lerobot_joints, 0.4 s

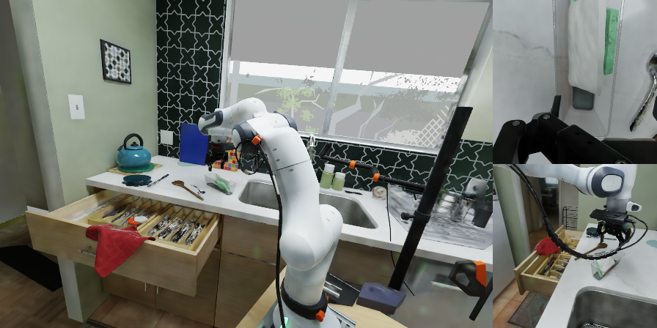R joints -2 30 -26 -78 16 108 -29, 665 -258 118, 4 -1 -100, 4 100 0, 89. Camera -120 500 484, 58 -77 -27, -77 -62 11
{"j1.pos": -2.1, "j2.pos": 30.1, "j3.pos": -26.3, "j4.pos": -77.9, "j5.pos": 15.7, "j6.pos": 108.1, "j7.pos": -28.8, "grip.pos": 100}

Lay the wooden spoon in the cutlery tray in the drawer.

{"j1.pos": 1.4, "j2.pos": 33.1, "j3.pos": -24.9, "j4.pos": -73.9, "j5.pos": 15.8, "j6.pos": 107.2, "j7.pos": -21.7, "grip.pos": 100}
